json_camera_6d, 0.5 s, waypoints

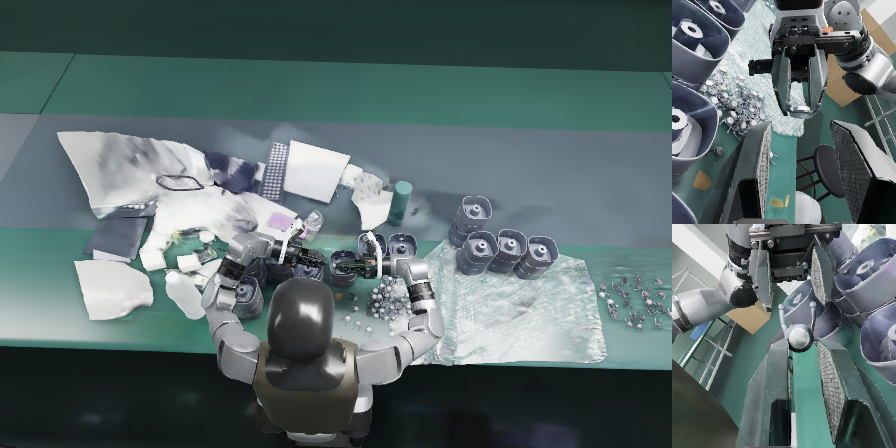R 8 111 1054, -100 2 1, 1 -21 98, 14. L -34 92 1047, 96 25 12, 5 29 -96, 32. Camera 1141, 2 -53 -85
{"right": {"position": [0.008, 0.111, 1.054], "rotation": [-0.018, -0.977, -0.213, 0.010, -0.213, 0.977], "gripper": 0.014}, "left": {"position": [-0.034, 0.092, 1.047], "rotation": [0.279, -0.923, -0.264, 0.046, 0.288, -0.957], "gripper": 0.032}}

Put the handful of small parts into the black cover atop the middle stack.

{"right": {"position": [0.008, 0.111, 1.055], "rotation": [-0.020, -0.978, -0.206, 0.007, -0.207, 0.978], "gripper": 0.000}, "left": {"position": [-0.022, 0.093, 1.045], "rotation": [0.275, -0.924, -0.267, 0.040, 0.289, -0.957], "gripper": 0.031}}
